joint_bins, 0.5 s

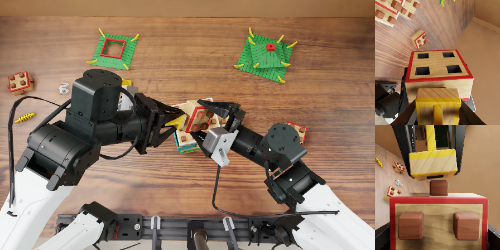R joints 37 51 27 23 -24 -45, 226 1 285, 50 87 -2, 63 -34 70, 63. L joints -28 58 68 -51 31 -91, 206 46 319, 36 -76 -55, 59 -28 76, 31. Camera -7 14 837, 36 2 -93, 2 -100 -1

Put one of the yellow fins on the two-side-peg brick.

128 128 128 128 128 128 61 125 130 128 132 126 126 0
